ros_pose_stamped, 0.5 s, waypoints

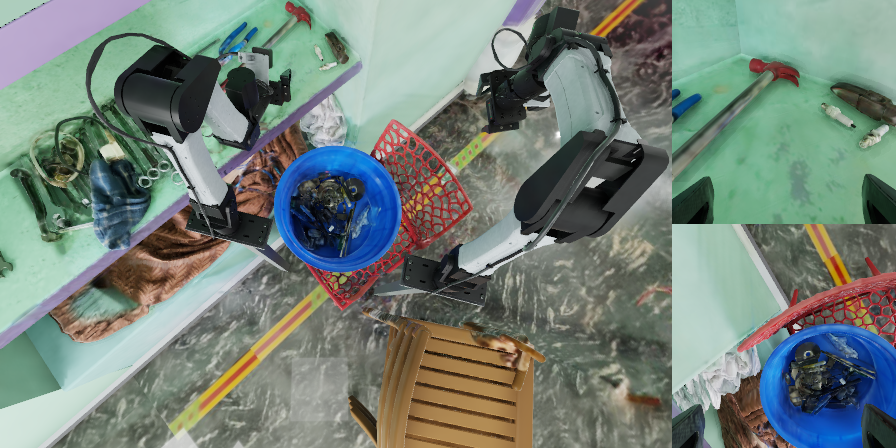R 388 -261 548, 27 10 -96, -87 -40 -29, 82. L 413 276 489, 97 0 -23, 1 -100 6, 80. Camera -121 -15 1136, 25 4 -97, 25 -97 2
right_pose: {position: {x: 0.3882, y: -0.2613, z: 0.5479}, orientation: {x: -0.833, y: 0.535, z: -0.087, w: 0.116}}
right_gripper: {position: 0.0818}
left_pose: {position: {x: 0.4135, y: 0.2765, z: 0.4892}, orientation: {x: 0.785, y: 0.023, z: 0.619, w: 0.020}}
left_gripper: {position: 0.0804}

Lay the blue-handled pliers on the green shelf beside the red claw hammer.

right_pose: {position: {x: 0.3882, y: -0.2613, z: 0.5479}, orientation: {x: -0.832, y: 0.535, z: -0.087, w: 0.116}}
left_pose: {position: {x: 0.3170, y: 0.2076, z: 0.5083}, orientation: {x: 0.830, y: 0.152, z: 0.529, w: -0.092}}
left_gripper: {position: 0.0807}
